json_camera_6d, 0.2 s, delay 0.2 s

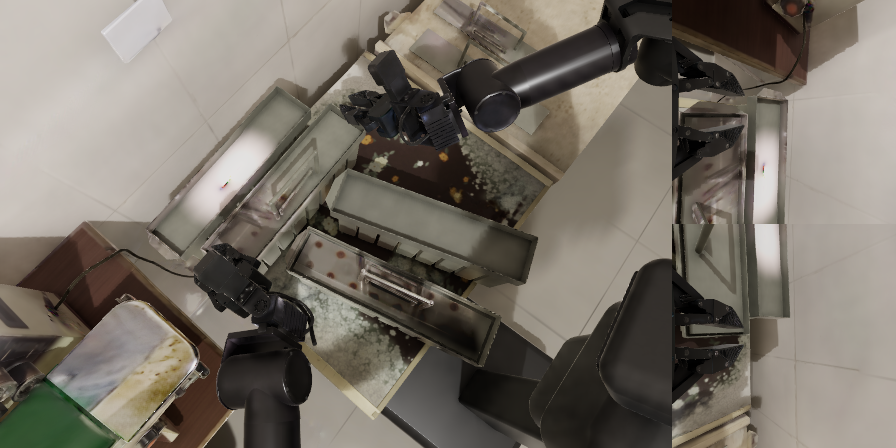R 30 -254 932, -57 -31 76, 66 -73 20, 24. L -245 72 846, -63 -30 71, 60 -77 21, 44. Camera 1065, 0 -27 -96
{"right": {"position": [0.030, -0.254, 0.932], "rotation": [-0.494, -0.615, -0.615, 0.660, -0.725, 0.195], "gripper": 0.024}, "left": {"position": [-0.245, 0.072, 0.846], "rotation": [-0.489, -0.562, -0.667, 0.599, -0.772, 0.212], "gripper": 0.044}}

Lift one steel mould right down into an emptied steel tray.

{"right": {"position": [0.030, -0.251, 0.938], "rotation": [-0.486, -0.625, -0.611, 0.667, -0.717, 0.203], "gripper": 0.024}, "left": {"position": [-0.245, 0.076, 0.851], "rotation": [-0.490, -0.561, -0.667, 0.596, -0.774, 0.213], "gripper": 0.044}}
